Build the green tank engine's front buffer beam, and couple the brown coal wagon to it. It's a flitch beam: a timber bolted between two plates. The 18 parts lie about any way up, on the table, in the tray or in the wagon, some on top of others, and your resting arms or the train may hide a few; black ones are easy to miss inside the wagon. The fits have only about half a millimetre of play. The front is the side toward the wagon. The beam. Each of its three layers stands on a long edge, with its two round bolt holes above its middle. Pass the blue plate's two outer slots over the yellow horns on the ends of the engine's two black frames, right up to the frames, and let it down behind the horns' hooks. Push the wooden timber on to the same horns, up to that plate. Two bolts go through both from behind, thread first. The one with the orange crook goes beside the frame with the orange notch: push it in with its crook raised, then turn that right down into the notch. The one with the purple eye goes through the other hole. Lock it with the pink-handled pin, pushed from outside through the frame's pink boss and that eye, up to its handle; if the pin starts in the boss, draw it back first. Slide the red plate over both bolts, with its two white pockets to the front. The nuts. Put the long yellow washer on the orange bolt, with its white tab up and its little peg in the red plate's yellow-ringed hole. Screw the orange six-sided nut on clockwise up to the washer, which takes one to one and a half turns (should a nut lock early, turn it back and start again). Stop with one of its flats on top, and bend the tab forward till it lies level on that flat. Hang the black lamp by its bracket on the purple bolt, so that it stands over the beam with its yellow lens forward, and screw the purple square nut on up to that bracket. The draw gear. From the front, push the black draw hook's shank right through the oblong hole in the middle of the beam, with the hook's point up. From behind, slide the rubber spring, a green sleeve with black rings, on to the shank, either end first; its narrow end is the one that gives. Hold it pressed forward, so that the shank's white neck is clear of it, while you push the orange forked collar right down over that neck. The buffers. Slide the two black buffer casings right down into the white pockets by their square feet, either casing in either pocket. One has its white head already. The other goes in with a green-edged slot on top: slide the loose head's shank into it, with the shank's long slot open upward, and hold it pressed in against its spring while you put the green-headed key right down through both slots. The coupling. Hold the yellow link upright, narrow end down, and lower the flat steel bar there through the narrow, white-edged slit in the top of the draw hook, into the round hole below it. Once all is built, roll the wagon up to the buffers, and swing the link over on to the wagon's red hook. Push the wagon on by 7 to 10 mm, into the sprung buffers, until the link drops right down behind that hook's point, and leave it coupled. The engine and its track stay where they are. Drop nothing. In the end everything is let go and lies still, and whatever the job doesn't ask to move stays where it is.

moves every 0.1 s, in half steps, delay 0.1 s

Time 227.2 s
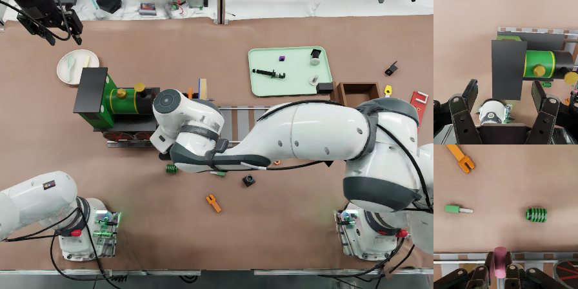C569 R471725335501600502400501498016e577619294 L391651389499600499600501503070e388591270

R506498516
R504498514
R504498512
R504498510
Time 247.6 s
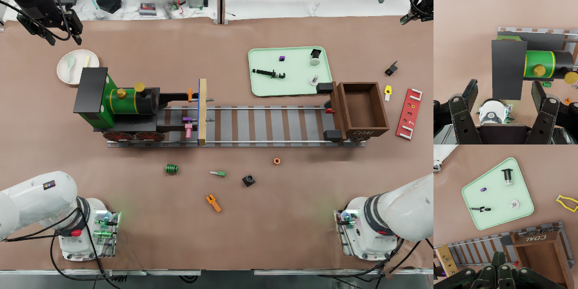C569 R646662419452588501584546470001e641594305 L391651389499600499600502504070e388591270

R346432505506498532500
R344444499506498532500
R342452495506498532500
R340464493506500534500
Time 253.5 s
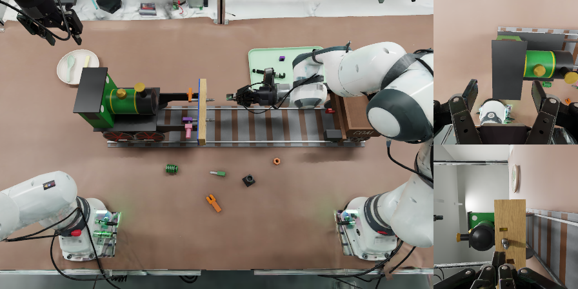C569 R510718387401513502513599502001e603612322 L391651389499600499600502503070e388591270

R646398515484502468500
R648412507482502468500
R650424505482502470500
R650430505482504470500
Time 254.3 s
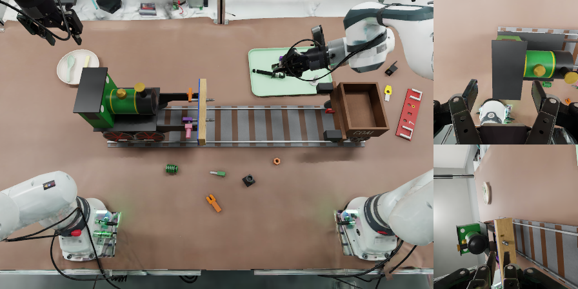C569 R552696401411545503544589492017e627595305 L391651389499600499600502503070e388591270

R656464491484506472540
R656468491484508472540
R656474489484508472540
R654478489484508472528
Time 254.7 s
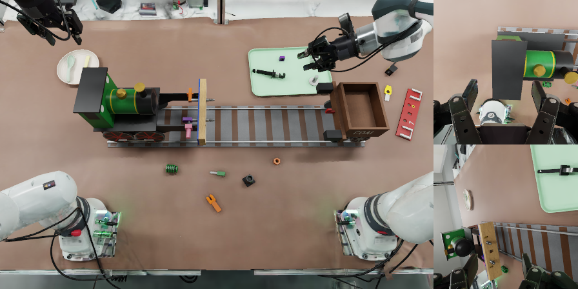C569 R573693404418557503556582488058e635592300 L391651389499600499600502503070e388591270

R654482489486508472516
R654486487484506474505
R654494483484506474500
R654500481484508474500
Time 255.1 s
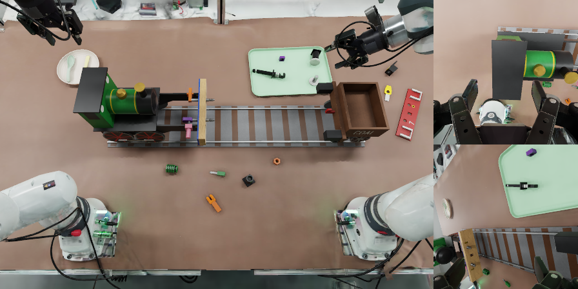C569 R599692406429570505569570482086e640591296 L391651389499600499600502503070e388591270

R654508479484508474500
R650514477484508474500
R650520475484508474500
R652526475484510472500
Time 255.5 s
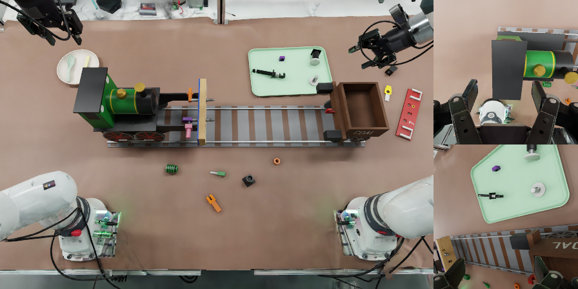C569 R623694406440580505577560478086e643591295 L391651389499600499600502503070e388591270

R650536473484510472500
R650546473484510472500
R650556475486510470500
R652564477486510470500
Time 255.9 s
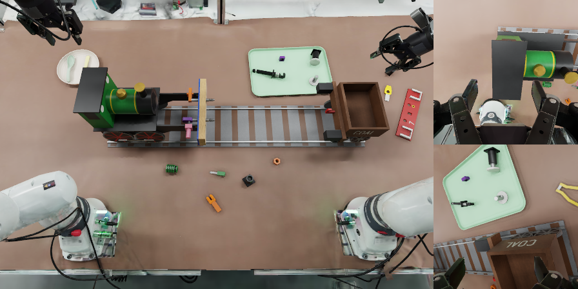C569 R645699404451587505583549473086e644592296 L391651389499600499600502503070e388591270

R650572475488510470500
R648576473488508470500
R646580469490506470500
R644584467490506470500
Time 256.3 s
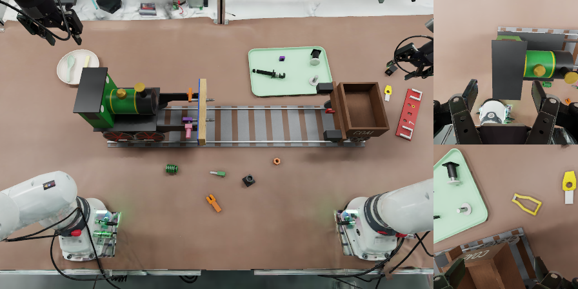C569 R666708402464593505587536467086e644593301 L391651389499600499600502503070e388591270

R640590461490506470500
R636594457490506472500
R632600451490506472500
R628604449490506472500e511528562
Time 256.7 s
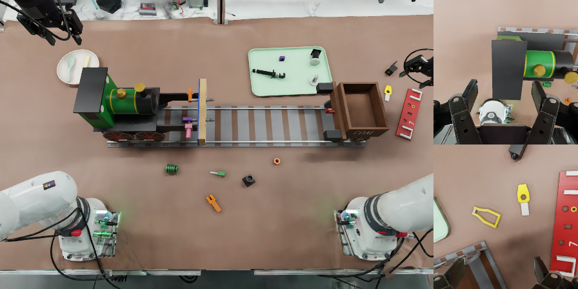C569 R684719400476597505590524463086e644595308 L391651389499600499600502503070e388591270

R622608447492506474500e515534564
R615612445492506476500
R602610447494506478500
R588610453494506480500
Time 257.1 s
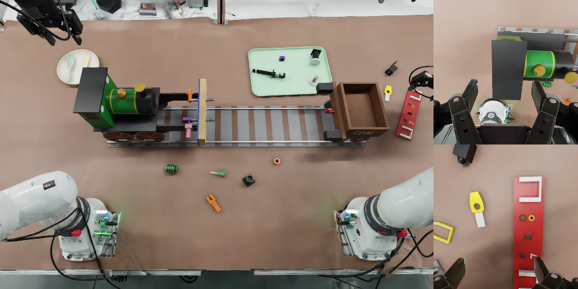C569 R705736394492600503591508459086e646601320 L391651389499600499600502503070e388591270

R556602469496504488500
R530594478496502494500
R512562488
R506530496
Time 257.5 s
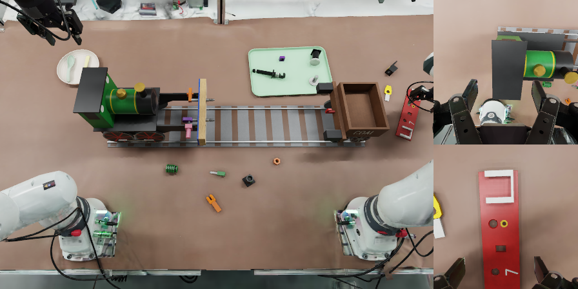C569 R714752389499600501590501457086e647608330 L391651389499600499600502503070e388591270

R504504500
R504492500
R502490498
R500492494
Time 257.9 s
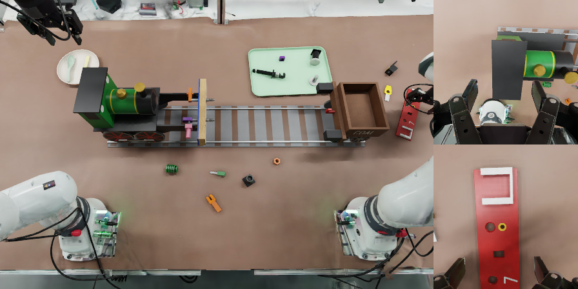C569 R715755390500600501590500457086e648610333 L391651389499600499600502503070e388591270

R500494492
R498494490
R498494490
R498494490
R498494492
R498494492
R498494492
R498494492
R496494492
R496494492
R496494492
R494494494
R494494494
R494494494
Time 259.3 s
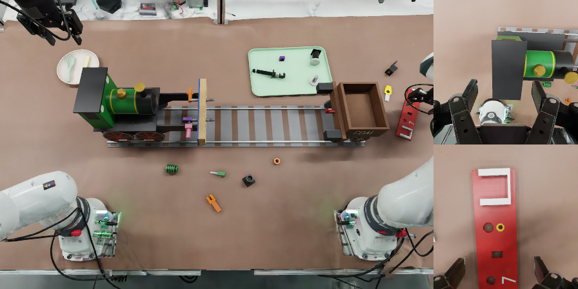C569 R715754390500600501590500457086e648610333 L391651389499600499600502503070e388591270

R494494496
R494494496
R494494496
R494494496
R494494496
R494494496
R496494498
R496496498
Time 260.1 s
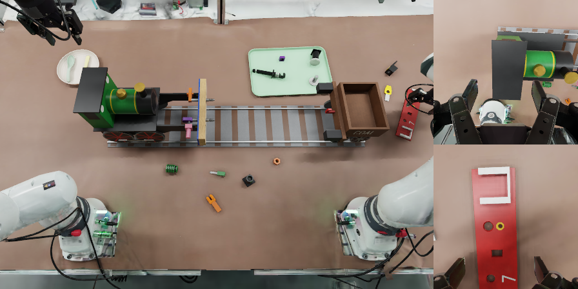C569 R715754389499600501590501457086e648610332 L391651389499600499600502503070e388591270

R496498498
R496500498
R496500498
R494512498
R492522498
R492530498
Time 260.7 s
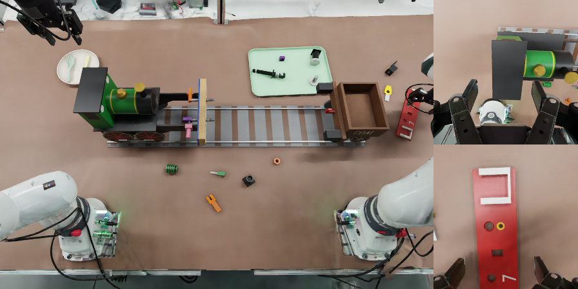C569 R715754389499600501590502457086e648610332 L391651389499600499600502503070e388591270

R494534498498500496500
R500532498
R506534500
R510536500
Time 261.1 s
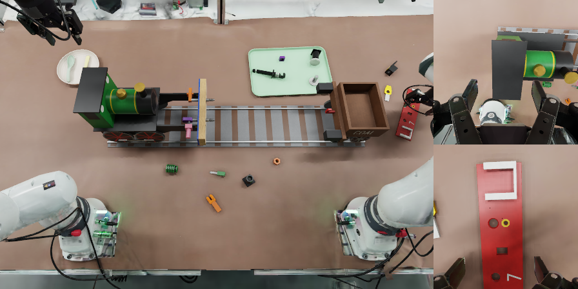C569 R713756389498600501590503457086e648610332 L391651389499600499600502503070e388591270

R512538502
R512542502
R514538502
R514532502
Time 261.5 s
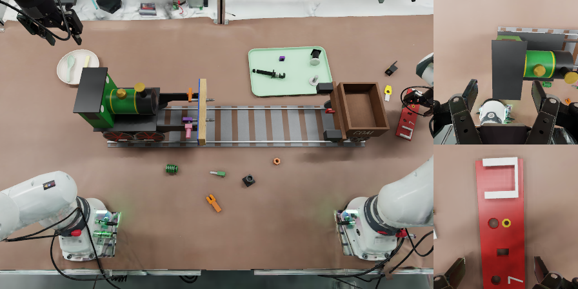C569 R712758389498600501590502457086e648611334 L391651389499600499600502503070e388591270

R516526504
R516522506
R514520506
R514520506
R514520506
R514520506
R514520506
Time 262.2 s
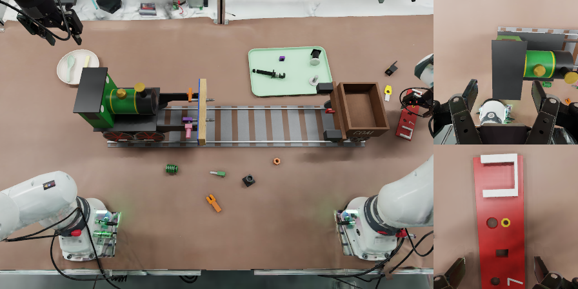C569 R712759388498600501590502457086e648612334 L391651389499600499600502503070e388591270

R514518504
R510514504
R508508506
R504502508
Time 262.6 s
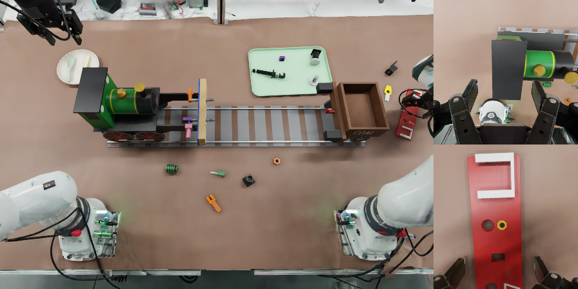C569 R713762388500600500590500457086e649613336 L391651389499600499600502503070e388591270

R502498506
R500496506
R500496504
R500496504
R500496504
R500496504
R500496504
R500496504
R500496502
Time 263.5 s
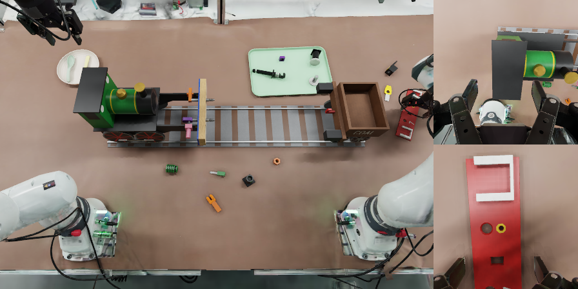C569 R714762389501600500590500457086e649614337 L391651389499600499600502503070e388591270

hold
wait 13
R500484500
R500470500500500502500
R500456498
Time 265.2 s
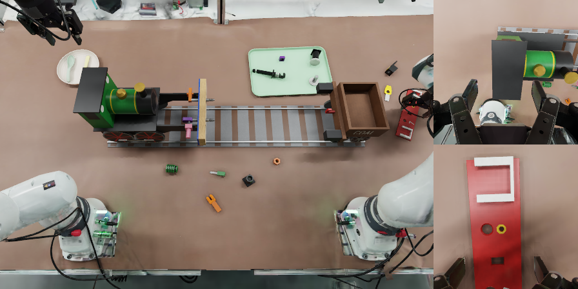C569 R714762389500600500590500457086e649614336 L391651389499600499600502503070e388591270

R500446498
R498454496
R494468496
R490484492
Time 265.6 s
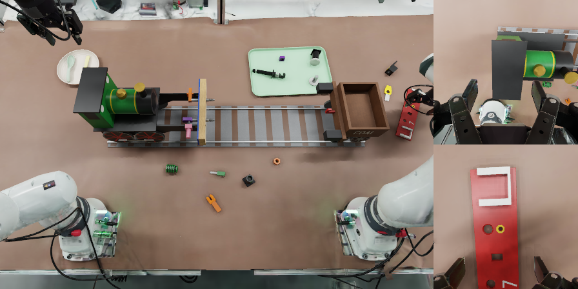C569 R715756390498600502590502456086e649611334 L391651389499600499600501503070e388591270

R490494490
R492498488
R492498486
R494498486
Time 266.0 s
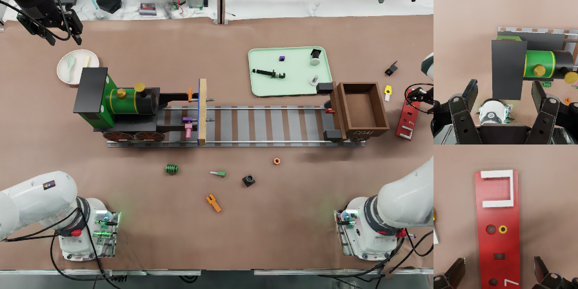C569 R715755391498600503590503457086e649611333 L391651389499600499600501503070e388591270

R494498486
R494498486
R494498486
R494498486
R494498488
R494496492
R496496496
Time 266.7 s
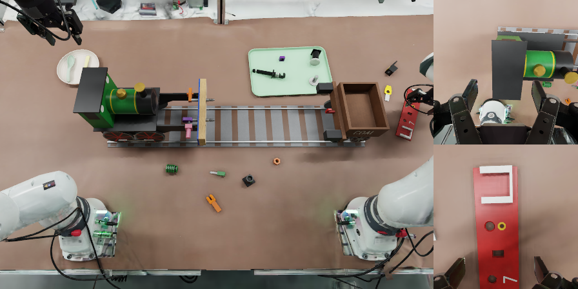C569 R714755389499600500590501457086e648611333 L391651389499600499600501503070e388591270

R500496500
R502496500
R502496500
R502496502
R502496502
R502496502
R502496502
R502496502
R502496502
R502496502
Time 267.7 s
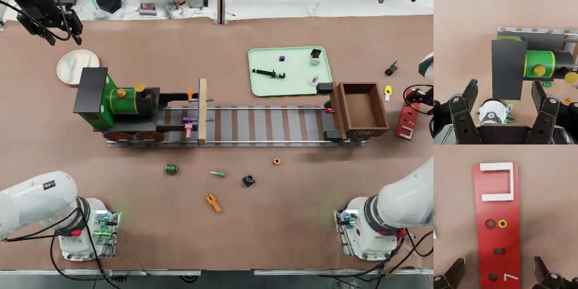C569 R714755389499600500590501457086e647610333 L391651389499600499600501503070e388591270

hold
hold
hold
hold
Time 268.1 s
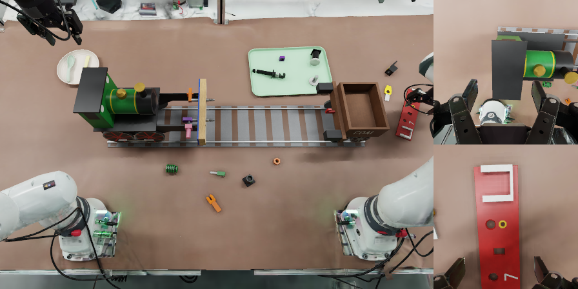C569 R714754389499600500590501457086e647610332 L391651389499600499600501503070e388591270

hold
R498516500
R494526500
R492536502
R494540504500498500500
R498536506
R504536506
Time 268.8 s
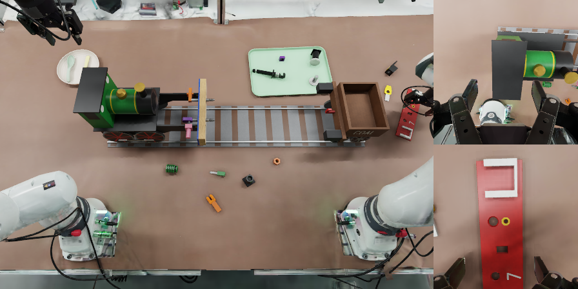C569 R712756388500600500591500458086e647610332 L391651389499600499600501503070e388591270

R508538506
R508540506
R508542508
R510542508
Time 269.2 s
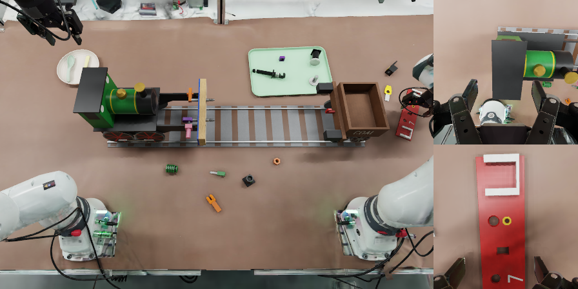C569 R712758388500600500590500457086e647611334 L391651389499600499600501503070e388591270

R510536510
R510530510
R510526512
R510522512
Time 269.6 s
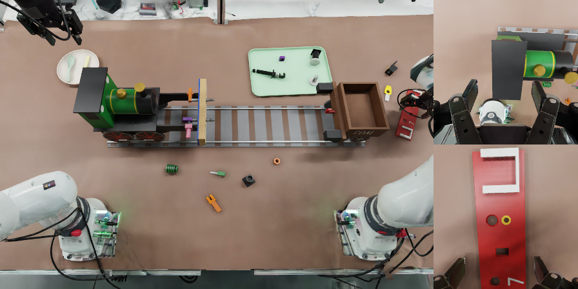C569 R711761387500600499590499457086e648612335 L391651389499600499600501503070e388591270

R510522512
R510522512
R510522512
R510522512
R512520512
R512516512
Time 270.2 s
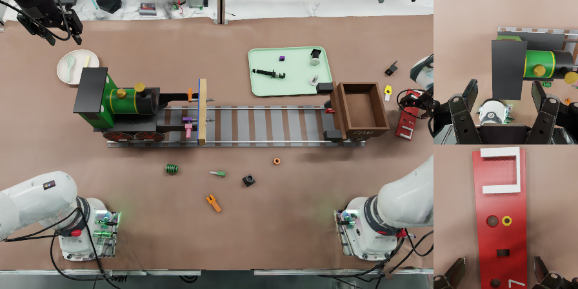C569 R711761388500600500590500457086e648612335 L391651389499600499600501503070e388591270

R508510510
R504504508
R500500506
R500498504
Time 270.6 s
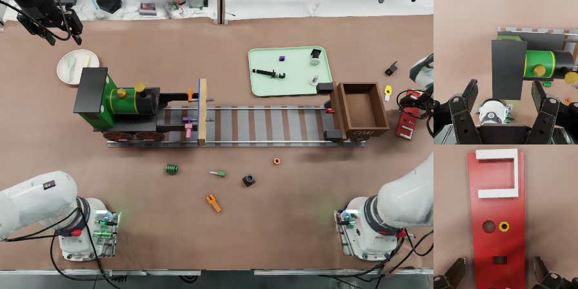C569 R713764389500600500590500457086e649615337 L391651389499600499600501503070e388591270

hold
hold
hold
R500500502500500500460
R500500502500500500460
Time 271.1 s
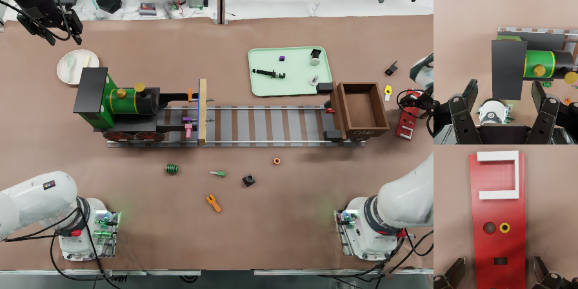C569 R713763389500600500590500457086e649615337 L391651389499600499600501503070e388591270

R500500500500500500460
R500500500500500500460
R500500500500500500460
R500500500500500500460
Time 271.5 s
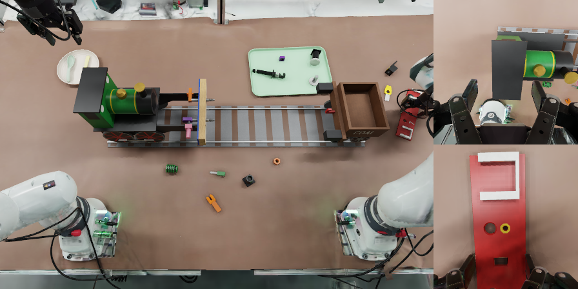C569 R713763389500600500590500457064e649615337 L391651389499600499600501503070e388591270

R500500500500500500460
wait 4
R500480500
R500460498
R500440498
R496422496
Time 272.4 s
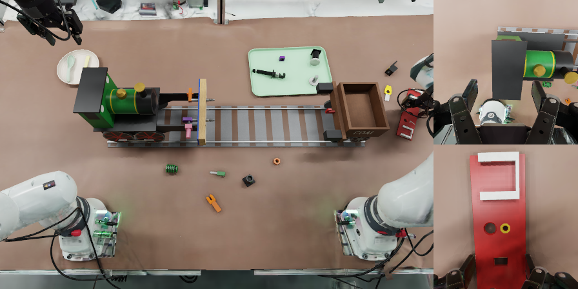C569 R713763389500600501590500457064e649615337 L391651389499600499600501503070e388591270

R488410494
R482406492
R478428488
R476452484
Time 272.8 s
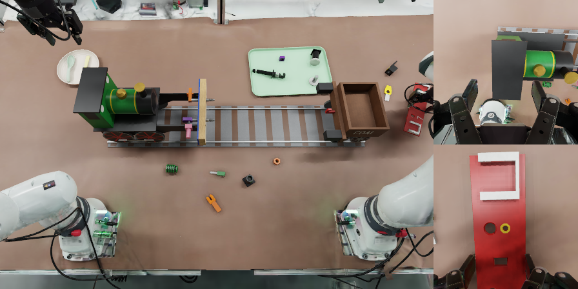C569 R716753391501600502591500459064e647610333 L391651389499600499600501503070e388591270

R476472478
R478484476494504502490
R482488480
R486488486
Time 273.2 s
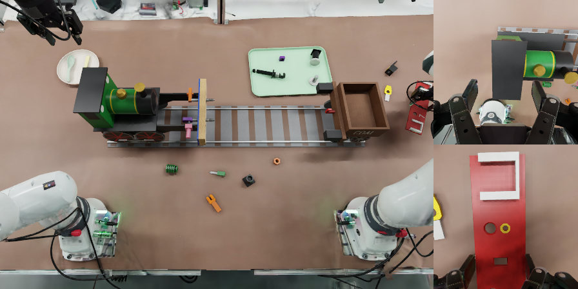C569 R714750390500600501591501459064e647608330 L391651389499600499600501503070e388591270

R490486488
R490486490
R490486490
R490486490
R490486490
R490486492
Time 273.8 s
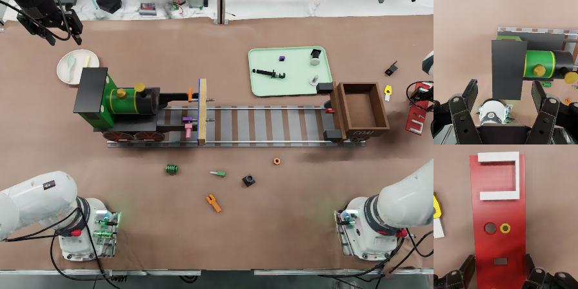C569 R714750390500600500591500458064e646608330 L391651389499600499600501503070e388591270

R492490494
R494494496
R498498498
hold
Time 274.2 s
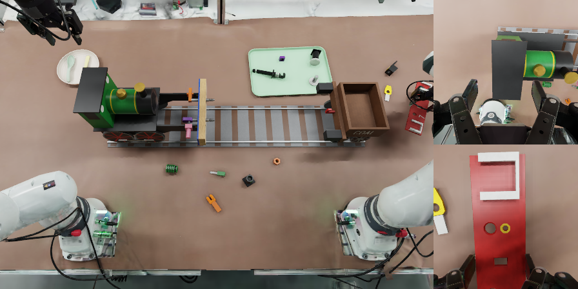C569 R713748389499600500590501457064e646606328 L391651389499600499600501503070e388591270

hold
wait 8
R490464522
R476424546
R459386568
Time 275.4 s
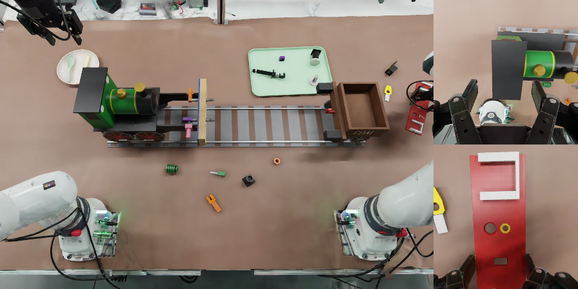C569 R713748389500600500590500457064e646606328 L391651389499600499600501503070e388591270

R447362582
R431358579506498510490
R423364571506496514490
R415372563504494518490
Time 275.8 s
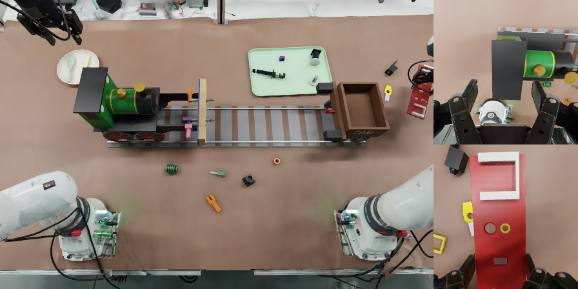C569 R706732399500600499590499457064e642602322 L391651389499600499600501503070e388591270

R411378561502494518490
R399386557502494522490
R389394557502492526490
R379402555504490530490
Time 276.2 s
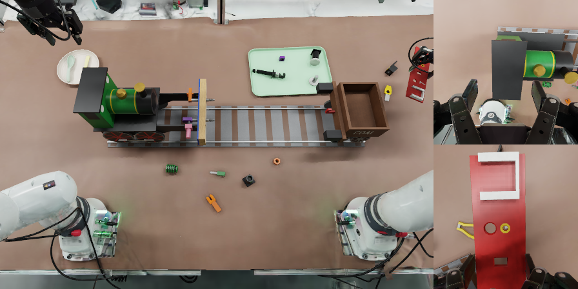C569 R691713408490599499591509460064e642598314 L391651389499600499600501503070e388591270

R369406555504490534490
R360414553506490536490
R354418549506492536490
R348424545508492536490
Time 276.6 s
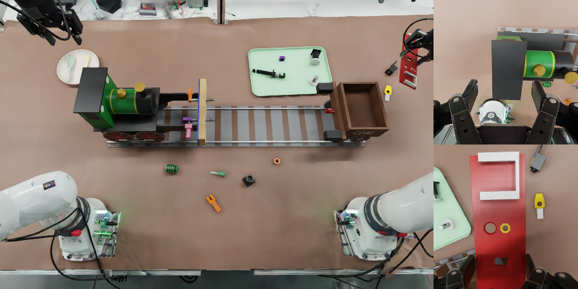C569 R674700413475597498591523464064e641596312 L391651389499600499600501503070e388591270

R344428541508492536490
R340432537508492536490
R336438531508492536490
R334442526508492536490
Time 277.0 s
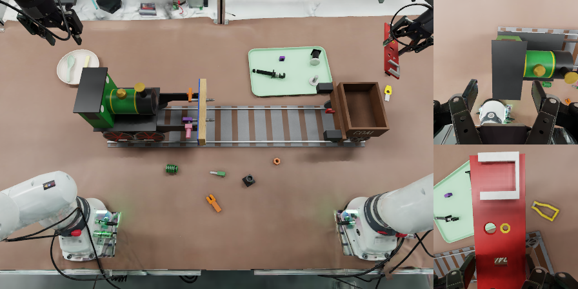C569 R652691418460592498587537469064e640596310 L391651389499600499600501503070e388591270

R334446522510492536490
R334450518510494536490
R332454512510494536490
R330462504508494536490
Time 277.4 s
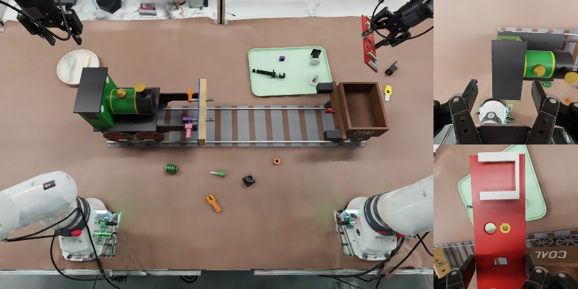C569 R629685420447584499582551474064e638595309 L391651389499600499600501503070e388591270

R330468498508494536490
R330472494508496536490
R332476494510496536490
R334482492512496536490
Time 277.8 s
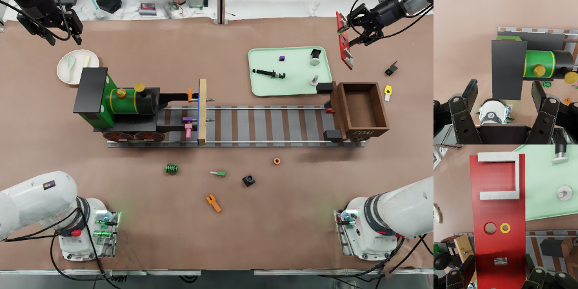C569 R605682420434575497574564477064e636595308 L391651389499600499600501503070e388591270

R336488491514496536490
R338494487516496536490
R340498485516498536490
R344504481518498538490
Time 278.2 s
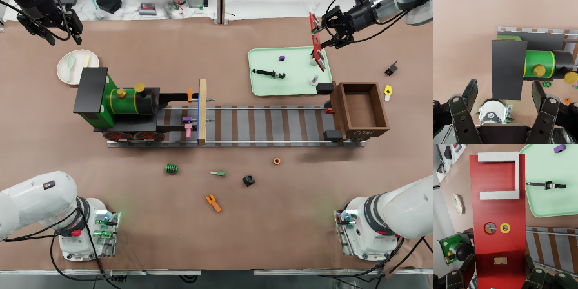C569 R583681418424565496564574480064e633595308 L391651389499600499600501503070e388591270

R346510477518498538490
R350518475518498536490
R352524477516500536490
R354534477516500536490
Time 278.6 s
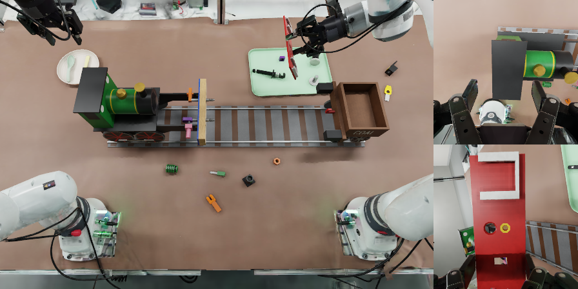C569 R557682411413549497549586485064e629595308 L391651389499600499600501503070e388591270

R356544477516500536490
R360556473516502536490
R364564471516502536490
R372572465516504538490e453540560
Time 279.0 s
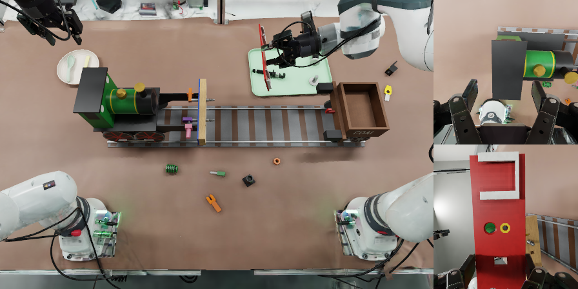C569 R535687404405532496532594490064e623598311 L391651389499600499600501503070e388591270

R378576459516502540490e453546566
R392582451516504540490
R406588449514504538490
R424598447514508532490
